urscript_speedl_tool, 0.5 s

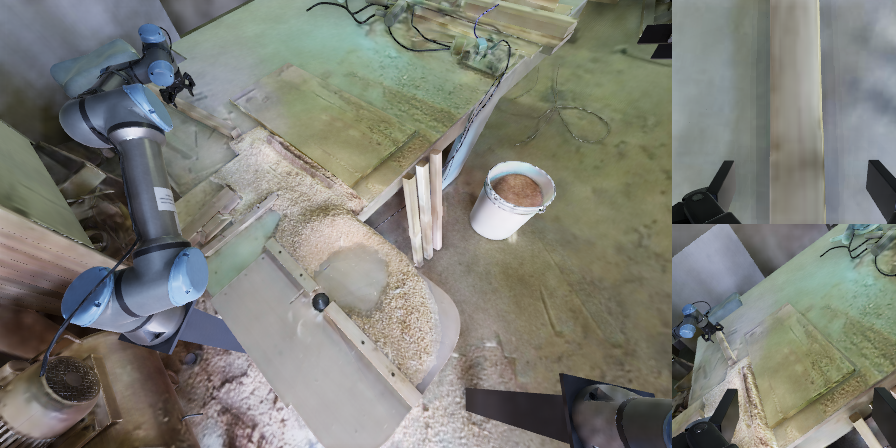R 429 254 424, -57 34 75, 78 50 37, 87. L -760 678 1077, -27 94 19, 59 1 81, 87. Camera 716, -10 86 50, 99 11 0

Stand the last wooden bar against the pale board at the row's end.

speedl(in_tool([0.000, 0.000, 0.000, 0.00, 0.00, 0.00]), a=5) # right
rq_move(0) # right
speedl(in_tool([0.000, -0.002, 0.052, 0.00, 0.01, -0.02]), a=5) # left
rq_move(0) # left
